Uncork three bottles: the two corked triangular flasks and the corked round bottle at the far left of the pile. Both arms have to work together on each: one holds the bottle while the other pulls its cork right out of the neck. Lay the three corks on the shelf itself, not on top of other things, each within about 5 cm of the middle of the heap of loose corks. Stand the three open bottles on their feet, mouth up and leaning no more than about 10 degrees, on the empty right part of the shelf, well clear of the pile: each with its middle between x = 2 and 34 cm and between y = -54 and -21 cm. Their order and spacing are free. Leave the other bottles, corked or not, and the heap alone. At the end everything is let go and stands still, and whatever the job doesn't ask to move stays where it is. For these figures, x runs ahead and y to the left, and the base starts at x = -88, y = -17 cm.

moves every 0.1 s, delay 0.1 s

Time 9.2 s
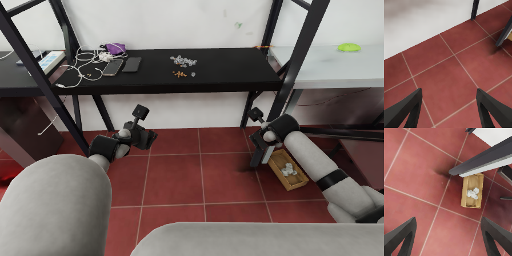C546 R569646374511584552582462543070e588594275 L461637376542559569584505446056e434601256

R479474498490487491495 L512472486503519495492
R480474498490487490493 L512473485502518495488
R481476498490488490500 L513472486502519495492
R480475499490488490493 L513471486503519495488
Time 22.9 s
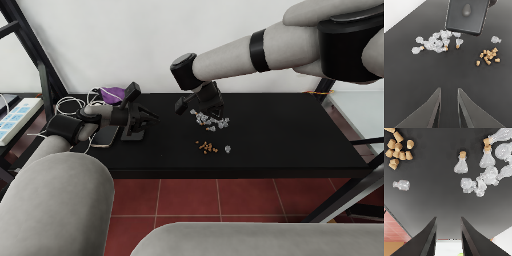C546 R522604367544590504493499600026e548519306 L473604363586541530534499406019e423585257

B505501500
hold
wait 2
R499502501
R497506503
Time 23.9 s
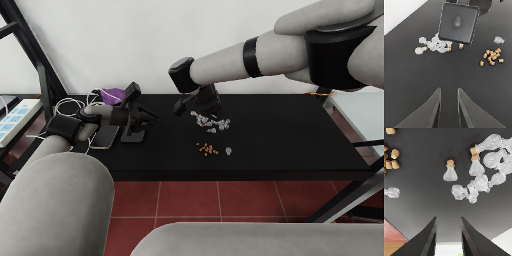C545 R520607368544590503496499600026e544522306 L472603363587541529532499405019e420584259

R498509502
R499509502
R499508502
R498507502
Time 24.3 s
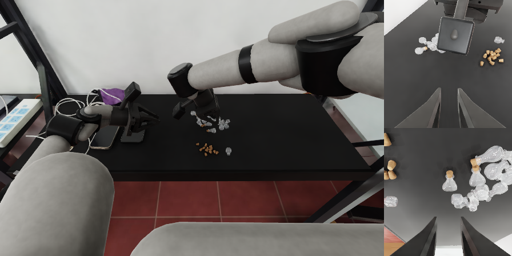C545 R519610368544590503496499600026e542524307 L472603363587541529532499405019e420584259

R499506502
R499506501
R500504501
hold
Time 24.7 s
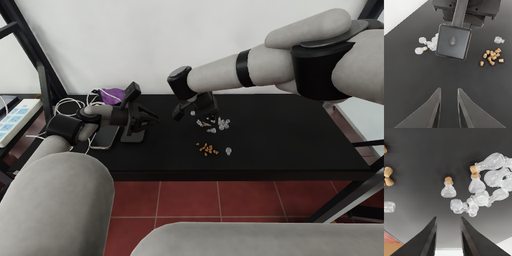C545 R519612368544590503496499600026e542526307 L472603363587541529532499405019e420584259

hold
hold
hold
hold
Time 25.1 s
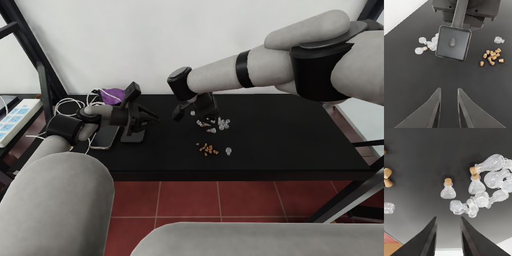C545 R519612369544590503495499600026e542527307 L472603363587541529532499405019e420584259

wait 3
R500504499
R500510499
R500514499
R500513499
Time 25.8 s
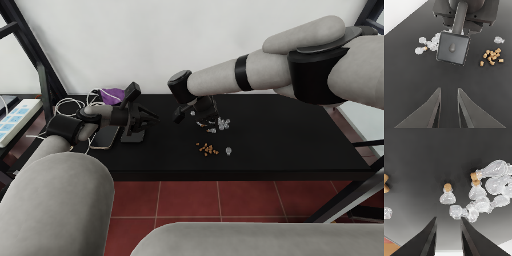C545 R519616369544590503495499600026e541529307 L472603363587541529532499405019e420584259

R499510499
R499507499
R499506499
R500505500
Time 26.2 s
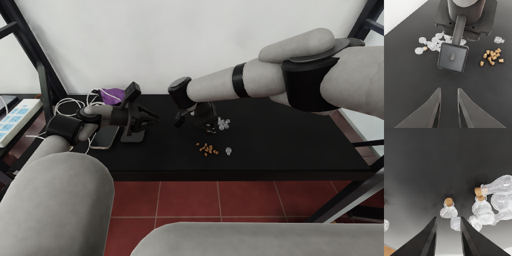C545 R519620369544590503495499600026e541531308 L472603363587541529532499405019e420584259

R500505500
R500504500
R499503499
R499502499
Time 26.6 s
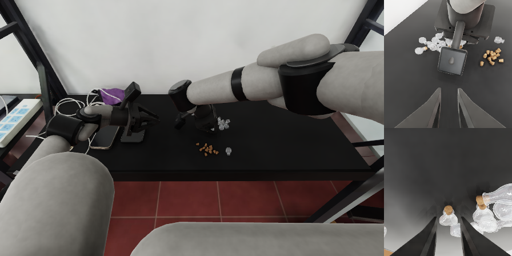C545 R519622368544590503495499600026e540533308 L472603363587541529532499405019e420584259

hold
hold
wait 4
R500499500499500500495
R500499500499500500495
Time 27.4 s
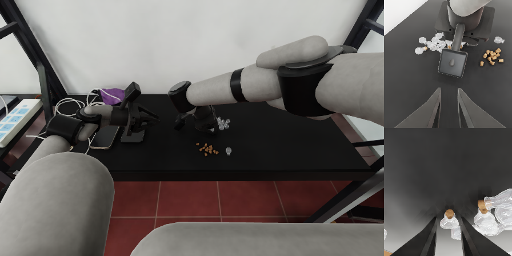C545 R519622369544590503495499600024e540533308 L472603363587541529532499405019e420584259

R500499499499500500490
R500499499499500500490
R500499499499500500491
R500499499499500500495
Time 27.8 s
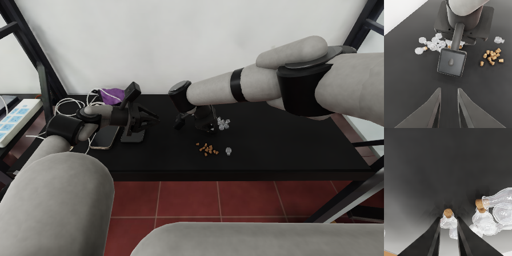C545 R519622369544590503495499600018e540533308 L472603363587541529532499405019e420584259

R500499499500500500495
R500497499500500500495
R500494500500500500505
R501488500
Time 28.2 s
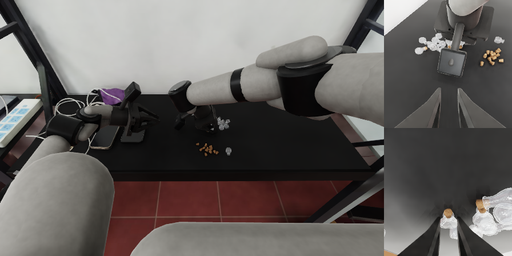C545 R519622369544590503495499600018e541532308 L472603363587541529532499405019e420584259

R501483501500500502500
R506479504502502506500
R510479506503504510500
R515479510504506514500
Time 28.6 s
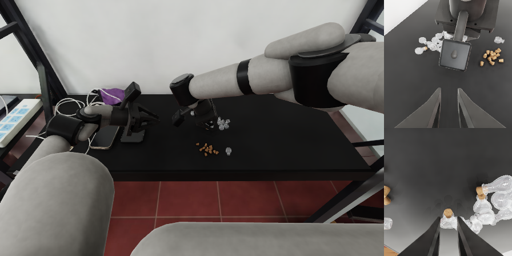C545 R518616368537593503495499600019e547529308 L472603363587541529532499405019e420584259

R518480511505507516500
R521483511505507517500
R521485510505507518500
R521489511505507519500 L502499501
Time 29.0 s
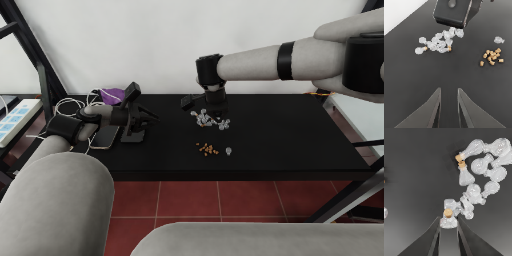C545 R524609372514599508504492600019e563526306 L472603363587541529532499405019e420584259

R522495510504507518500 L505499502
R524500510503507518500 L516500506
R523501510504506518500 L528500509
R521502508504506516500 L534498512
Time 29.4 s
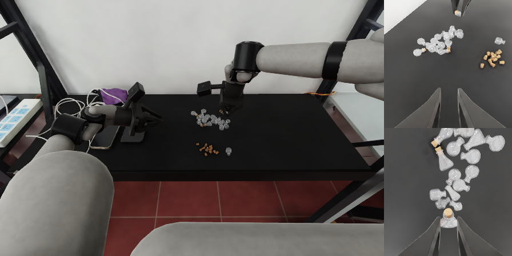C545 R530608376488598513514488598019e579528302 L478605365587541528531499405019e422584261

R519502506503505513500 L534497514
R514501506503504513500 L535495514
R513499507503504513500 L535496514
R515500507503505512500 L535497514
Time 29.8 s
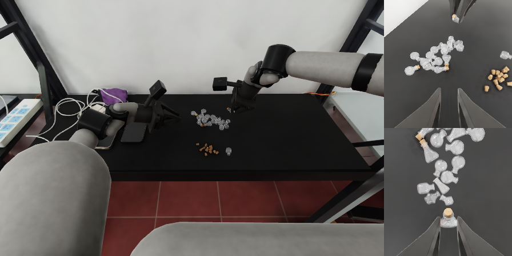C545 R536609379471594518522488597019e590532298 L492605369587541528531499405019e426586267

R515500507503505512500 L536498514
R509499504502503507500 L522496509
R510499504502503507500 L522496509
R510497507503503511500 L527499512
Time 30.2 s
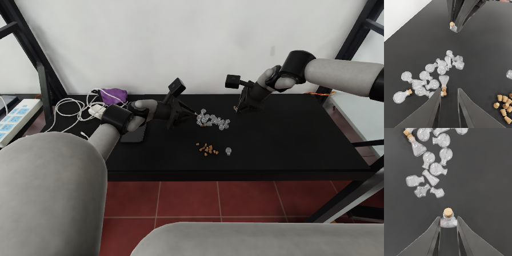C545 R540610380460589522527488595019e595535294 L502605372586541529532499405019e432588273

R513499508503504513500 L538498512
R513502504501504507500 L523496509
R513502505501505507500 L522496510
R512498508503505510500 L529500512
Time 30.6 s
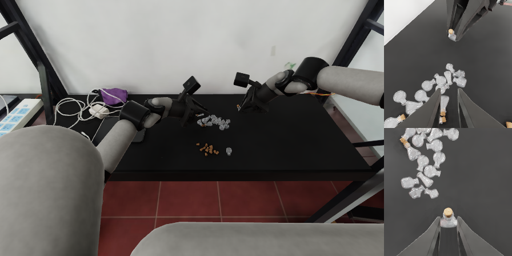C545 R543610382449582526532490594019e599539291 L513606376587541529532500405019e438589279

R516499509503505512500 L539499511
R516503505501504506500 L525495508
R514505504501504507500 L522495510
R510502506503504510500e507515493 L528499511
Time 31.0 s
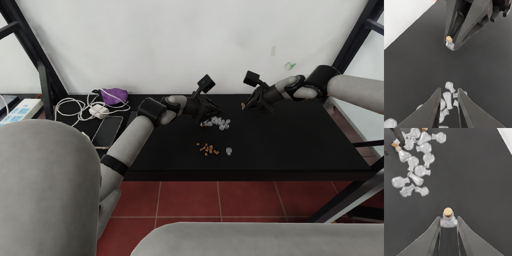C545 R547610384440574531537491593019e601543289 L524606379587541529532500405019e445589284

R513504507503505513500 L539500511
R512508501500504507500 L526495508
R511509501500503508500 L523496509
R510506505502503511500 L527501511
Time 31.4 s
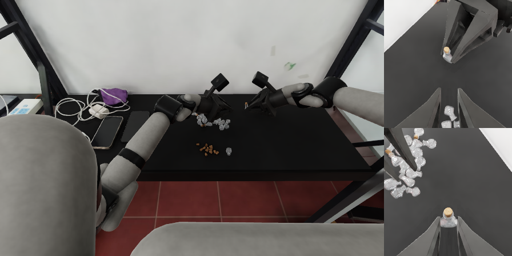C545 R550612386432564536542494591019e603549287 L535607382587541528532499405019e452588289

R512507507502505512500 L533501510
R507508501500503507500 L522497506
R502505501500502506500 L516496506
R503500504502502507500 L515499507
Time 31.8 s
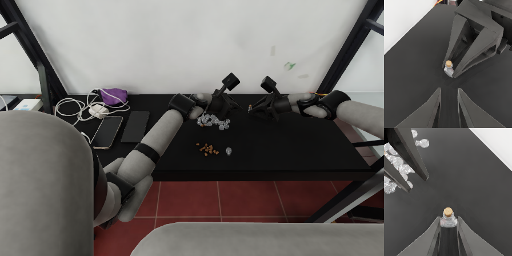C545 R553616387427555540546498589019e603553286 L543609385587541528532499405019e459587292

R506500505502503507500 L518501505
R505503503501502506500 L517497504
R503504501500501504500 L511496504
R501500502500501503500 L509497503
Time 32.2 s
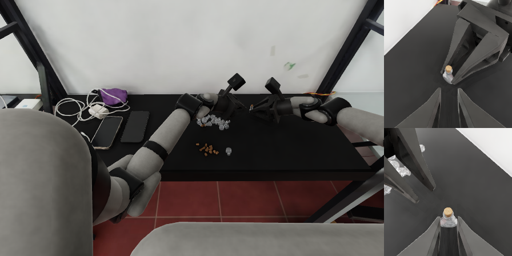C545 R555617388424549543548499588019e602556285 L549610386587541528532498405019e462587294

R501497503501501503500 L508497503
R502497503501501503500 L510497503
R503500502500502503500 L510497503
R502500501 L507496502
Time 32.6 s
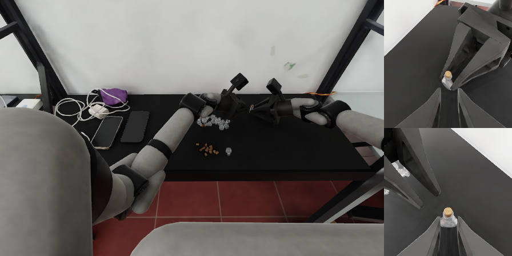C545 R555617389423546544549500587019e602558285 L551611387587541528532498405019e464586295

R501498502 L506496502
R501497502 L505496502
R501497502 L505496502
R501496502 L503496501
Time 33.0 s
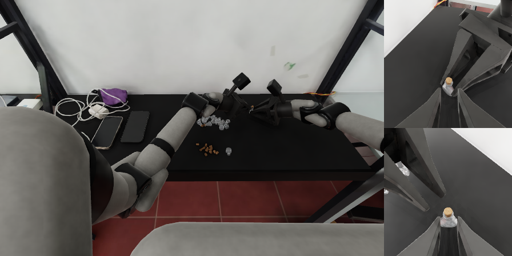C545 R555617389422545544549500587019e602558285 L552611387587541528532498405019e466586296

R501497502 L502497500
R501498501 L502497500
R501498501 L502497500
L501497501
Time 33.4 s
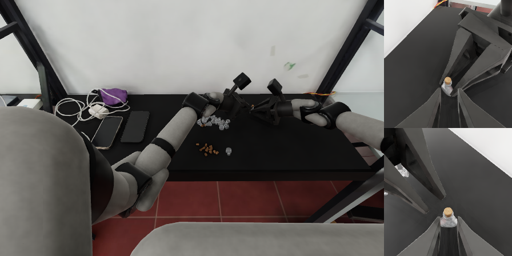C545 R555617389422545544550500587019e602558285 L553611387586542528532499405019e466585296

L501497501
L501497500
hold
hold
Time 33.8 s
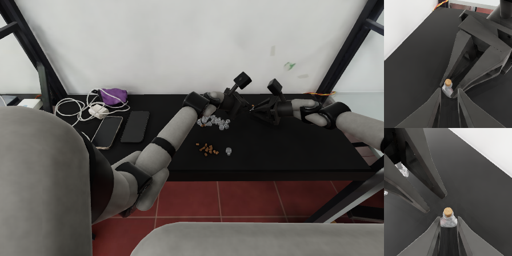C545 R556617389422545544550500587019e602558285 L553610388586541529532499405019e466585296

hold
L502500501
L505499502
L508497503
L509495504
L508495504
L507496503
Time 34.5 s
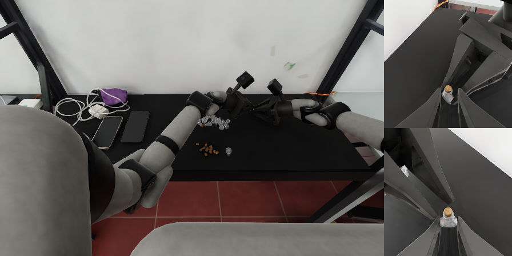C545 R556617389422545544550500587019e602558285 L556610389586542528532499405019e469584297

L507496503
L505496502
L503496501
L501497501
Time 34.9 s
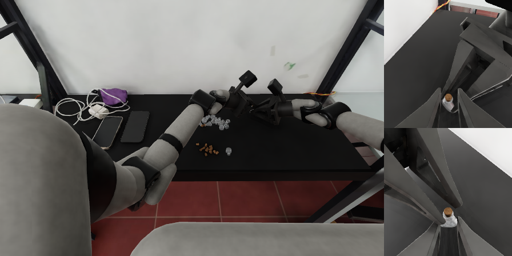C545 R556617389422545544550500587019e602558285 L558610389586541529532499405019e470583298

L500498501
L500498501
L500498500
L500498500
L500498500
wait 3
L500499500500500500495
L500499500500500500495
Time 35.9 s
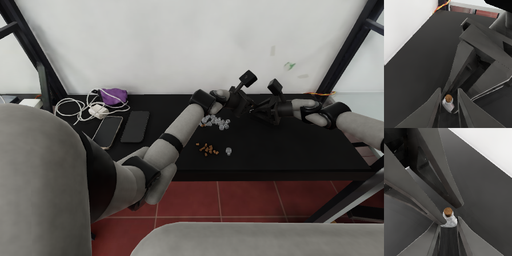C545 R556617389422545544550500587019e602558285 L558610389586541529532499405017e470583298

L500498500500500500494
L500499500500500500495
L500499500500500500495
L500499500500500500495
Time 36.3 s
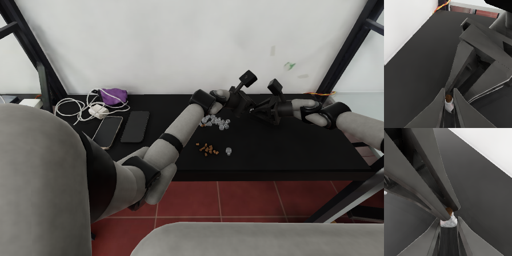C545 R556617389422545544550500587019e602558285 L558610389586541529532499405007e470583298

L500499500500500500495
L500499500500500500495
hold
L500499500500500500507
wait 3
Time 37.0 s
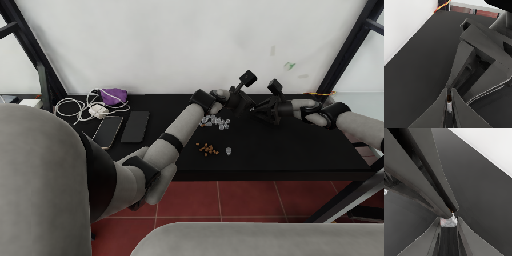C545 R556617389422545544550500587019e602558285 L558610389586541529532499405006e470583298

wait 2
L500497500
L500495500
R500500500 L500494500
L500491500
R499503500 L497490499
R499507499499499500500 L495490498
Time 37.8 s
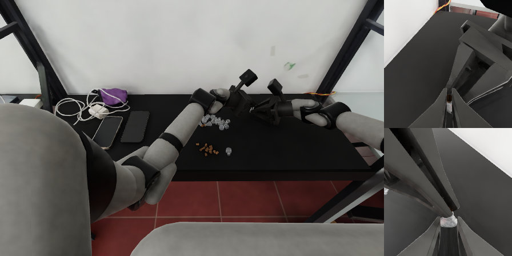C545 R555617389422545544550500587019e601559285 L558607389587541529532500405006e469583298

R500509499498500501500 L491496497
R502509499 L490500496
R502508499498500500500 L491500496
R501505499 L495500497
